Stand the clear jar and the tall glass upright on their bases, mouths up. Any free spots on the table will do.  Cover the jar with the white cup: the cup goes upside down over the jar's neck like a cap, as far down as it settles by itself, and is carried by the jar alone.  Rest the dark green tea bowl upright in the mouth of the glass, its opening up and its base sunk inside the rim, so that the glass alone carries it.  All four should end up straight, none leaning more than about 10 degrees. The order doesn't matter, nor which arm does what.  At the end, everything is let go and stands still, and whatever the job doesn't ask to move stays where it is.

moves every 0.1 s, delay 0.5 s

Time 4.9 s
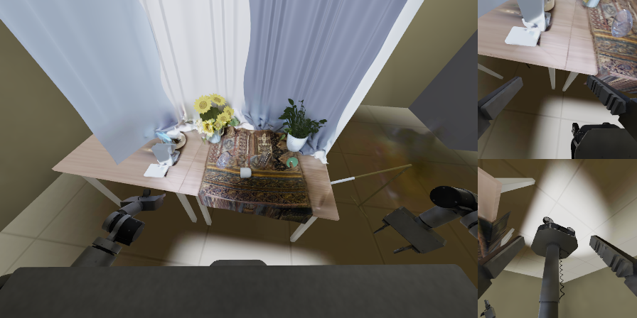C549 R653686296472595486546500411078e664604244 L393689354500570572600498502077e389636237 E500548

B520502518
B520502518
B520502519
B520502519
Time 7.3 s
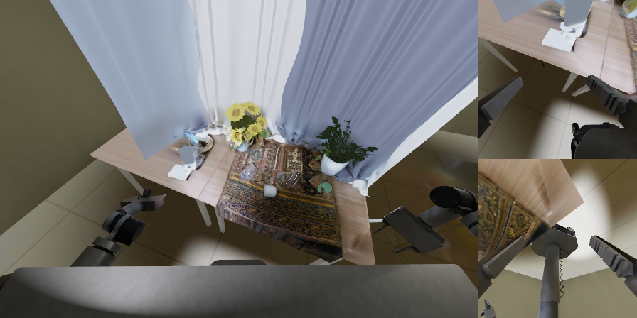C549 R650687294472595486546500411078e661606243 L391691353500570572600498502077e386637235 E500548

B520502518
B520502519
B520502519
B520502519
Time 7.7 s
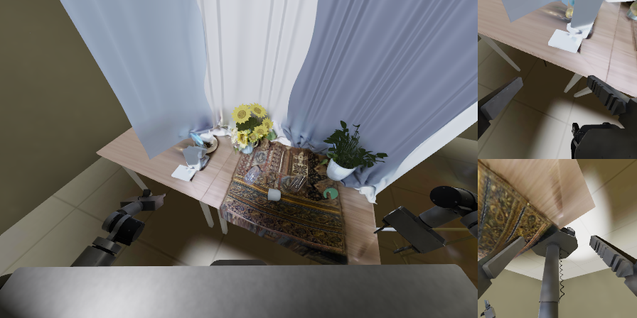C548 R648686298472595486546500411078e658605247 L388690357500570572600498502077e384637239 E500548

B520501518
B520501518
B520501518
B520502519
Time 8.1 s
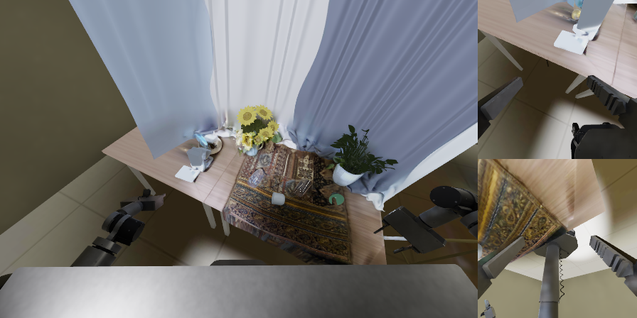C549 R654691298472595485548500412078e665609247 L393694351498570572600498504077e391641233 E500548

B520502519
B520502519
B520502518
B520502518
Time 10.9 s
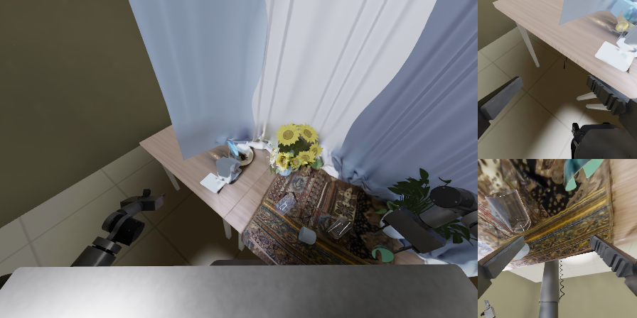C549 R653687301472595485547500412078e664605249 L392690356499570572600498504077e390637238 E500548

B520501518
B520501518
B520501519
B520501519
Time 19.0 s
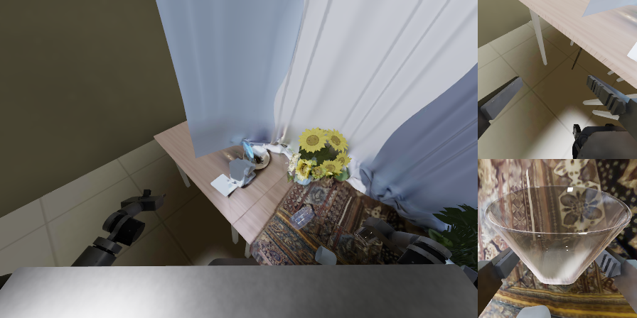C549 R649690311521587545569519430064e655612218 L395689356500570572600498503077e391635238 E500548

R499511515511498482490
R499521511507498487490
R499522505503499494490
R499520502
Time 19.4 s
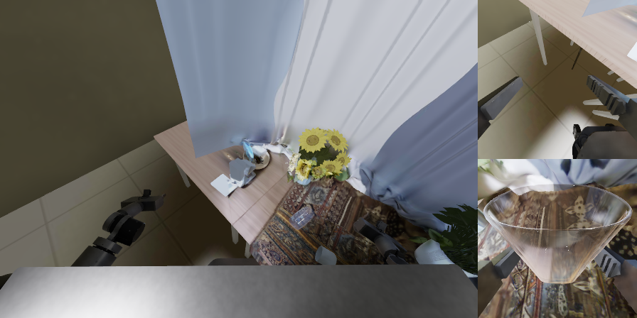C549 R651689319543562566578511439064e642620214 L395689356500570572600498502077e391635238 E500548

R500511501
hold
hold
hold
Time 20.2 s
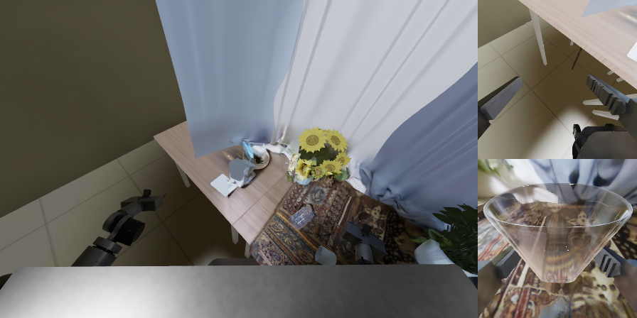C549 R651699325553540575581501442064e631628224 L395689356500570572600498503077e391635238 E500548

R500503500
hold
hold
hold
hold
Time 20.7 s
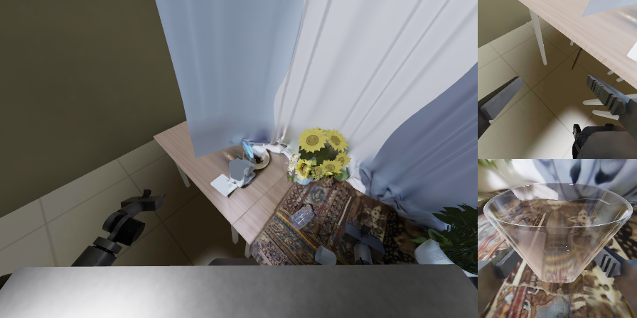C549 R651702325553540575582499442064e631628225 L395689356500570572600498503077e391635238 E500548

R500501500500500500515
R499501499500500500515
R493495491500500500509
R488492483
R482487471
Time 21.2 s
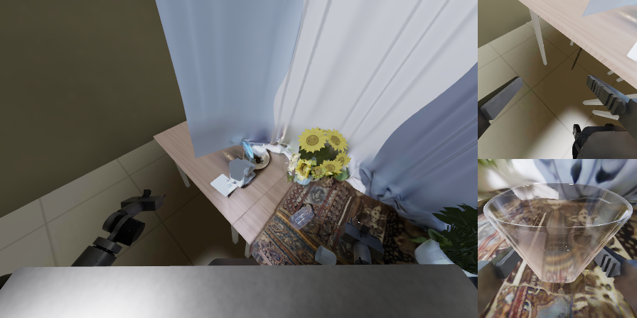C549 R651702325553540575582500442064e630628226 L395689356500570572600498503077e391635238 E500548

R476482461
R487481450497504505500
R500481442493506510500
R512484438491508513500
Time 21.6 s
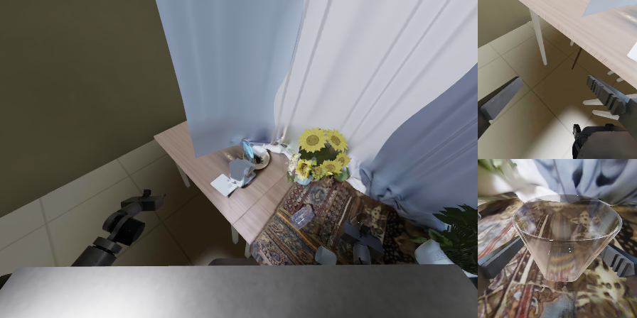C549 R649700324553539575582500443079e630628223 L395689356500570572600498503077e391635238 E500548

R519486438490510514500
R521488437489511514500
R521490438489511514500
R521494436488512514500
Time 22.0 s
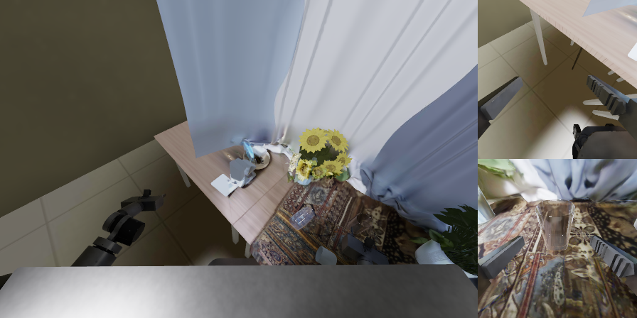C549 R641692305553544572580503440079e632622208 L395689356500570572600498503077e391635238 E500548

R522497434488512513500
R523509451491510510500
R526520467492508507500
R519521488496504504500
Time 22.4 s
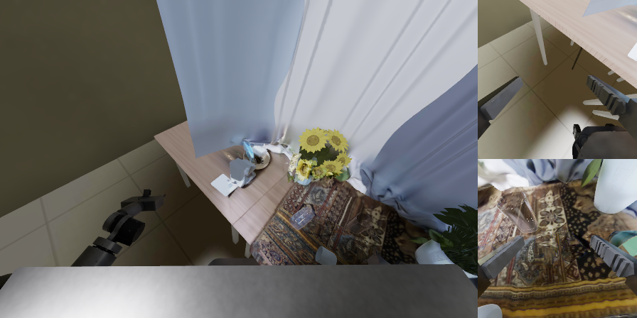C549 R650685279551565556569508428079e640606189 L395689356500570572600498503077e391635238 E500548

R511518504
R505510504
R501502501
hold
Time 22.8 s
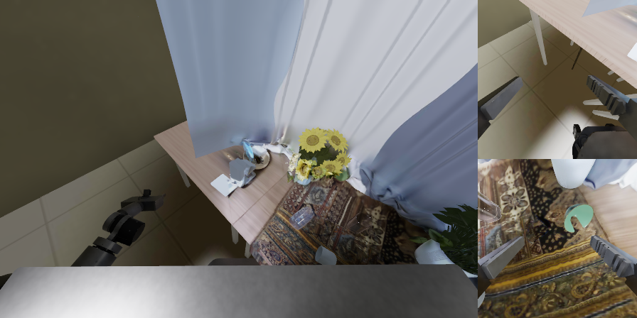C549 R660687256546581537555507417079e648589182 L395689356500570572600498502077e391635238 E500548

hold
R506508506500504500460
R512515513500507500460
R514520517501507500478
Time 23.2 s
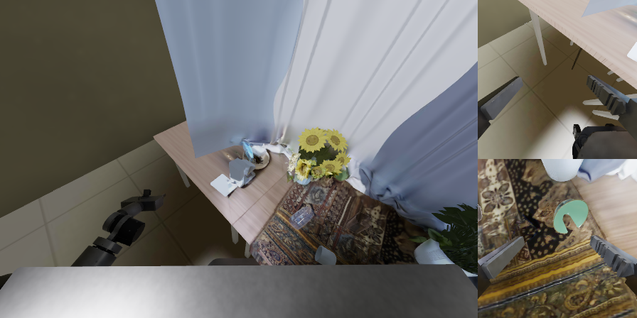C549 R665692255545582534553506415079e650590184 L395689356500570572600498503077e391635238 E500548

R515523517501506500494
R514522514
R513521510
R510517508
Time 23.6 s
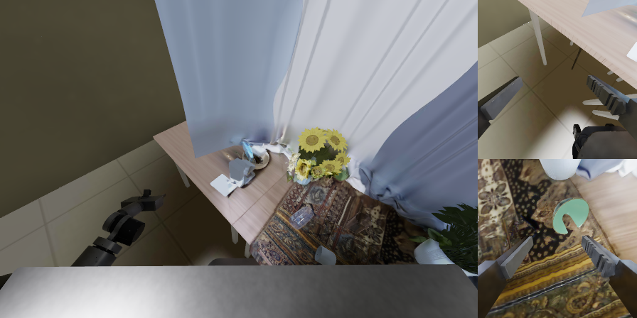C549 R666695257546582533550506414050e650592186 L395689356500570572600498503077e391635238 E500548

R507513506
R503507503
hold
hold
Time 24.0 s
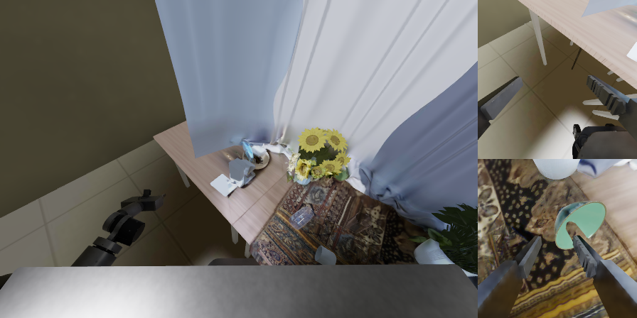C549 R673704263549582530544507410038e650601192 L395689356500570572600498503077e391635238 E500548

hold
R500501500500500500463
R500501500500500500463
R500500500500500500484
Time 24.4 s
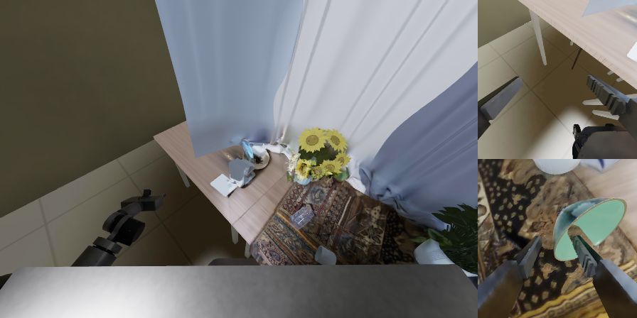C549 R676708265549582530544506410038e649604195 L395689356500570572600498503077e391635238 E500548

hold
hold
hold
R500488500
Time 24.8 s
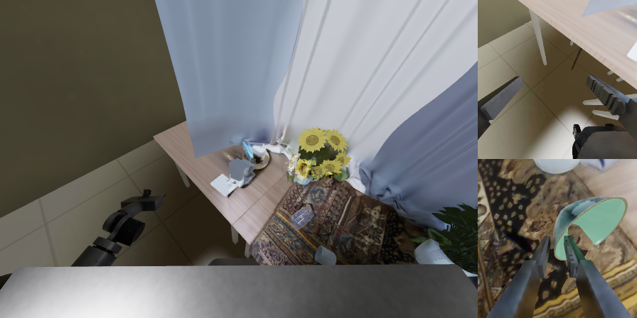C549 R676708265549582530544507410010e649604195 L395689356500570572600498503077e391635238 E500548

R500475500
R498464506506507504497
R497457511511514508497
R495468517515521513497
R492481522518526517497
R491486524518527518497
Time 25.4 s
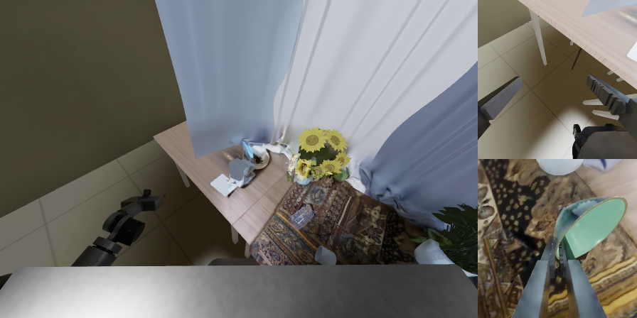C549 R674705266548582531543508410004e650602194 L395689356500570572600498503077e391635238 E500548

R491489524518528519497
R491490524517528520497
R491490525517528520497
R491490525516529521497
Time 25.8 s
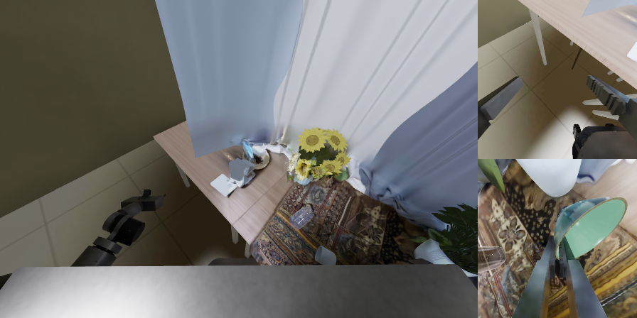C549 R673690271544583534517529406004e650598189 L395689356500570572600498503077e391635238 E500548

R491490525514528521497
R490490525514528522497
R490490525513528522497
R490490525512528523497
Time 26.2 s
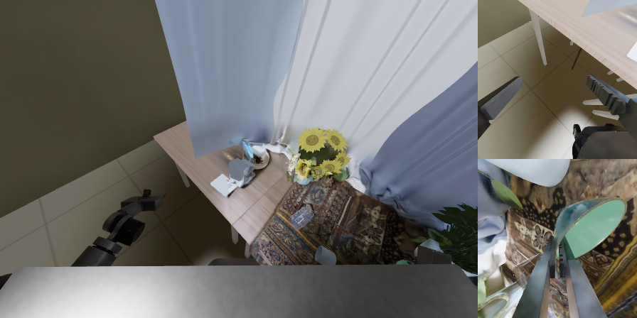C549 R669684282535585540466551421004e643605189 L395689356500570572600498503077e391635238 E500548

R491489526512528523497
R490490526511528524497
R491490525509528524497
R491489525508527524497
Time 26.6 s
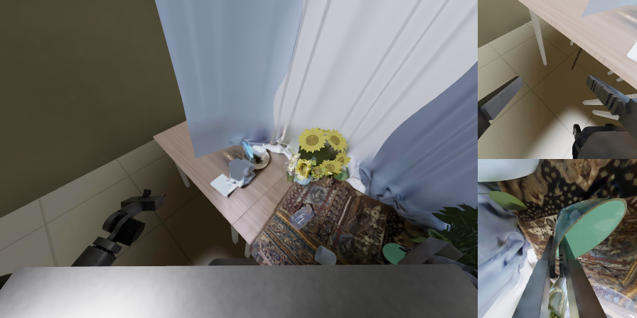C549 R666680292526585546421546459004e635615195 L395689356500570572600498503077e391635238 E500548

R491489525508527525497
R491490525507527526497
R490490526506527526497
R492505521504522521497
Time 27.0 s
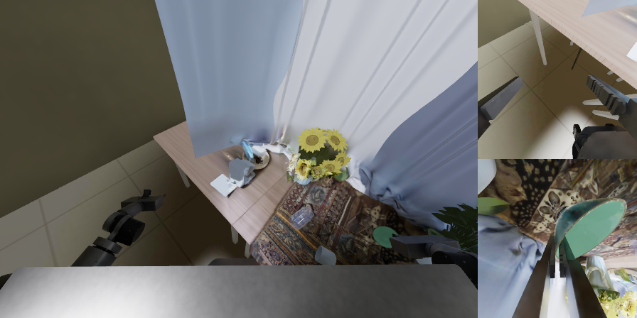C549 R662675303516584551401516505004e628625206 L395689356500570572600498503077e391635238 E500548

R494520516503516516497
R497522509501508508497
R499520502
R500511500
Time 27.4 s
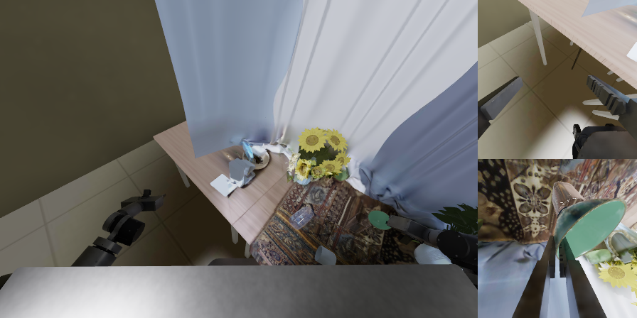C549 R658670314506583556415475546004e622632220 L395689356500570572600498503077e391635238 E500548

R500503500
hold
hold
R501509499
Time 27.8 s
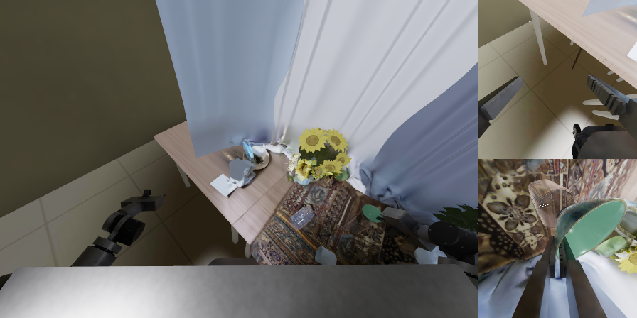C549 R656677319501582558432458560004e616634228 L395689356500570572600498503077e391635238 E500548

R503517499501500500497
R502517499
R502516499501500500497
R501514499
R500511499
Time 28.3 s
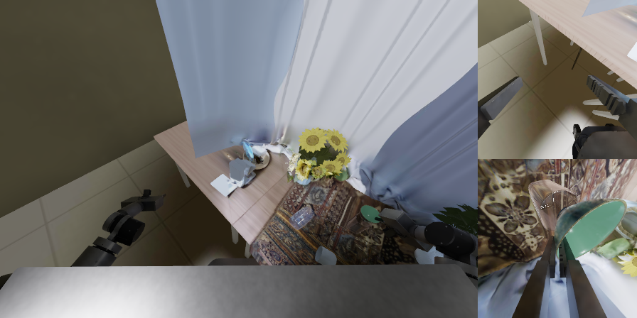C549 R656680319501581558432458560004e615635228 L395689356500570572600498503077e391635238 E500548

R500506500
hold
hold
hold
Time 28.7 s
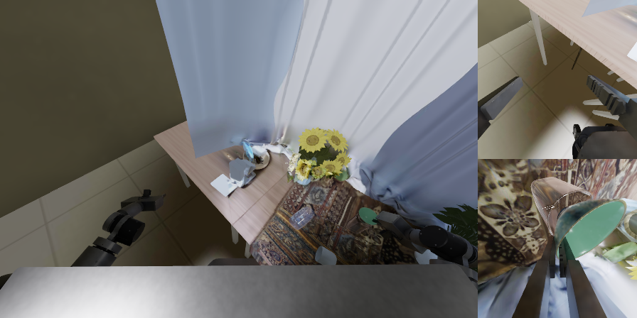C549 R657686320501580559432457559004e614635227 L395689356500570572600498503077e391635238 E500548

R499500500500500500540
R500500500500500500540
R500499499500500500540
R500497498500500500535
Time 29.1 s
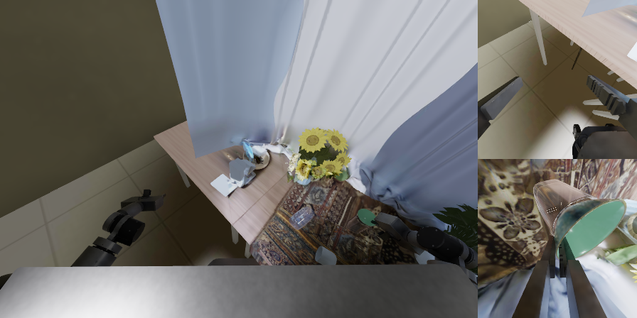C549 R657688319501580559432457559004e614635227 L395689356500570572600498503077e391635238 E500548

R499488491500500500521
R499479484
R491470482498500502500
R482464483495499504500
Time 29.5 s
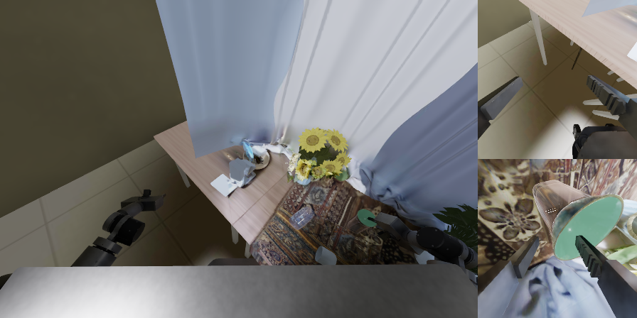C549 R657688319501580560432457559050e614635227 L395689356500570572600498503077e391635238 E500548

R465476502490498508500
R449490520486498512500
R445497526485498513500
R444500528485497513500
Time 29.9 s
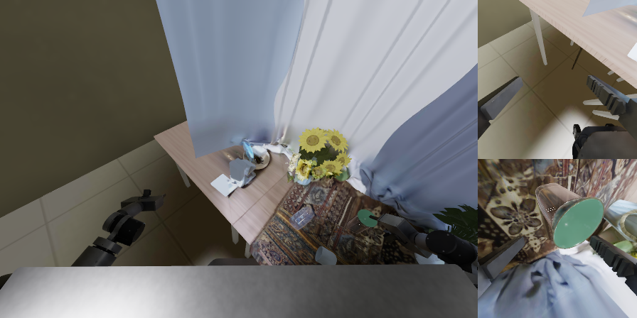C549 R656681315501580559432457559079e614634225 L395689356500570572600498503077e391635238 E500548

R444504529484497512500
R445507529484498511500
R446510529485498511500
R446514526485498511500
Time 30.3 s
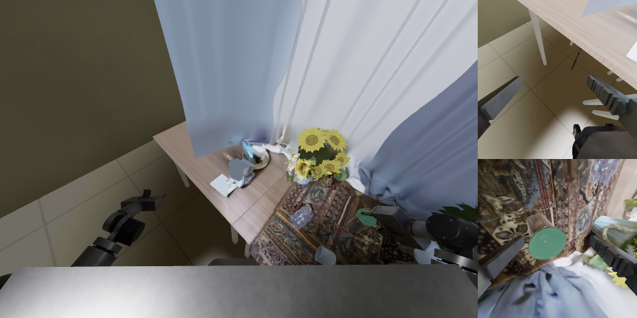C549 R639674317487589544437458566079e615634236 L395689356500570572600498503077e391635238 E500548

R456522519489499507500e495489527
R466528514493499504500e497493515
R479526506496499502500
R490519503
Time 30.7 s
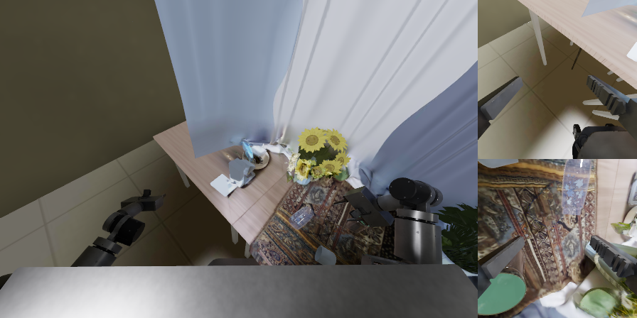C549 R615677328469593521443464574079e612631259 L395689356500570572600498503077e391635238 E500548

R496510501
R499502500
hold
hold
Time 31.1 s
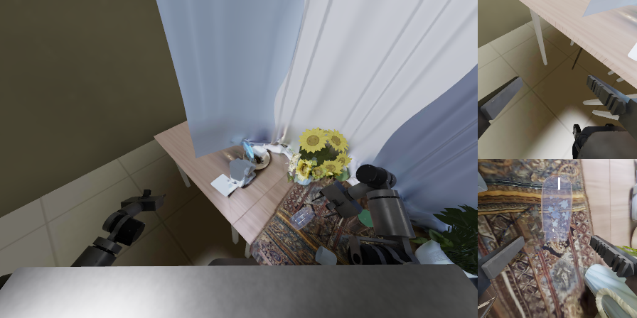C549 R597686335460591506445470578079e609627270 L395689356500570572600498503077e391635238 E500548

R496510497500501500500
R491520494500502501500
R488526494
R487529496499502500500
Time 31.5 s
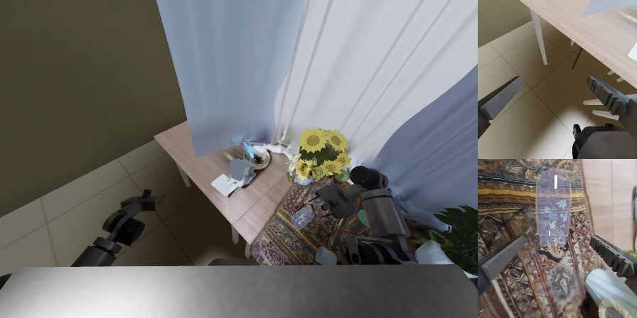C549 R595690336459591506445470578079e607627270 L395689356500570572600498503077e391635238 E500548

R489526498
R490523501
R492519502
R494515501e505499501
R497507500e506500500
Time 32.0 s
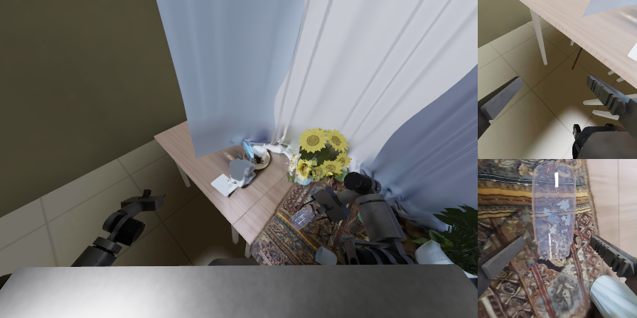C549 R591698335459591507447470579079e606628268 L395689356500570572600498503077e391635238 E500548

hold
hold
hold
R500500500500500500460
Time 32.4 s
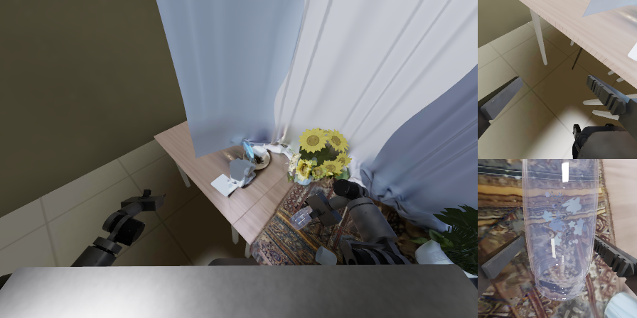C549 R587708334459591506448471580079e604628268 L395689356500570572600498503077e391635238 E500548

R500500500500500500460
R500501500500500500460
R500501500500500500460
R500500500500500500460
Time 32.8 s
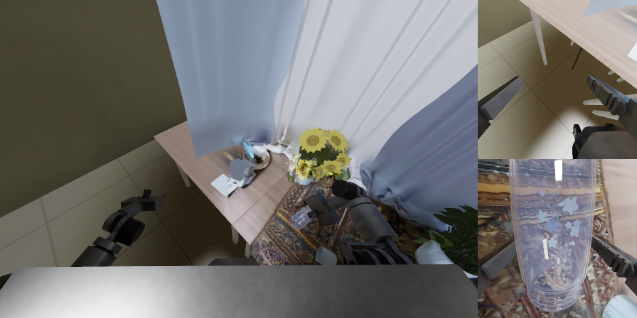C549 R586709335459591507447470580079e605628268 L395689356500570572600498503077e391635238 E500548

R500486500
R500473500
R501465501508494501490
R503458503515489502490
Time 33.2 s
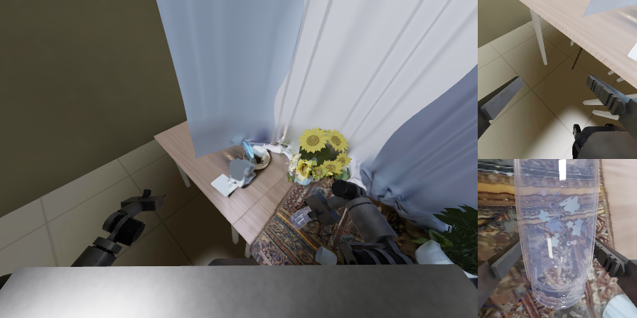C549 R586709335459591507447470580068e605628268 L395689356500570572600498503077e391635238 E500548

R506470504524484501490
R508485504532479500490e519512456
R508493503533480497490e519509453
R509495504534481495490
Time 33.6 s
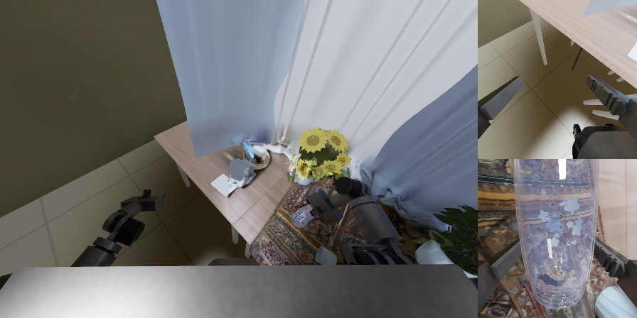C549 R587700336459591509446468578068e605629266 L395689356500570572600498503077e391635238 E500548

R509496504535483493490
R508495503534485491490
R508495504534487489490
R509494505534488487490
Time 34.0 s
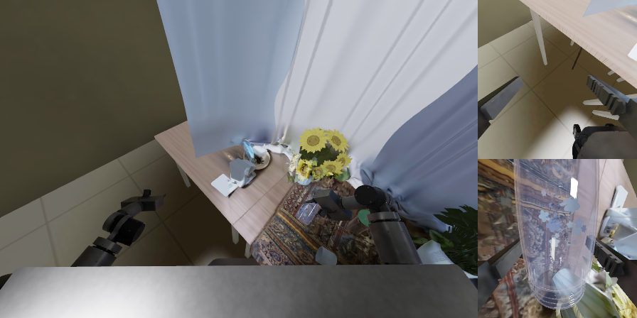C549 R589689338453582532429443542068e609633252 L395689356500570572600498503077e391635238 E500548

R508495504530492487490
R507496503527494487490
R506498504524495488490
R506499504522497489490
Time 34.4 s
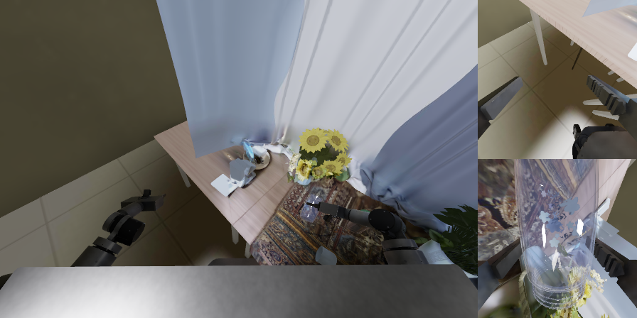C549 R592686341450563559417446487068e614634234 L395689356500570572600498503077e391635238 E500548

R504510503517499491490
R504522502512500494490
R502523501505500498490
R501521501
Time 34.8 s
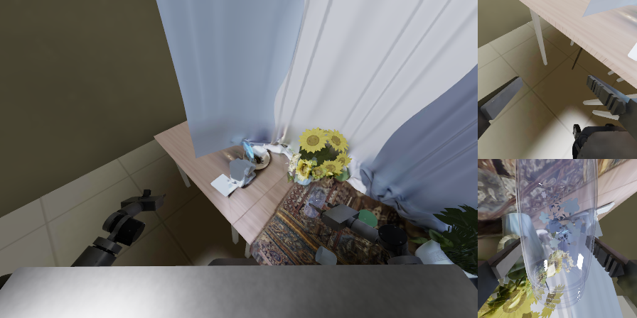C549 R596683343452542577412479457068e615634226 L395689356500570572600498503077e391635238 E500548

R500512501
R499503500
hold
hold
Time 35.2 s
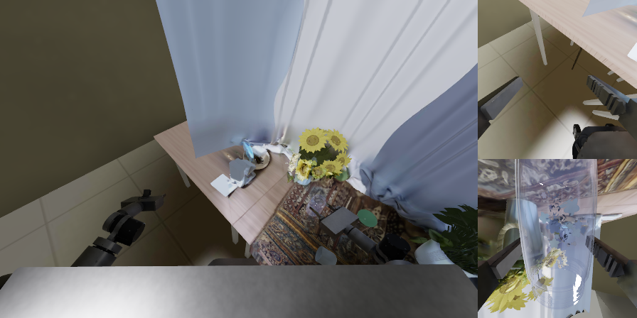C549 R598690343455530584412502452068e612635228 L395689356500570572600498503077e391635238 E500548

hold
R501505500501501501490
R501509500501501503490
R500508501
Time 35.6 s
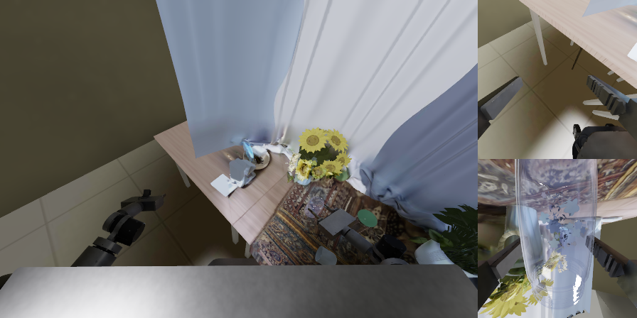C549 R598694343455529584412501452068e612635232 L395689356500570572600498503077e391635238 E500548

R500506501
R500504500
hold
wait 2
R500500500500500500514
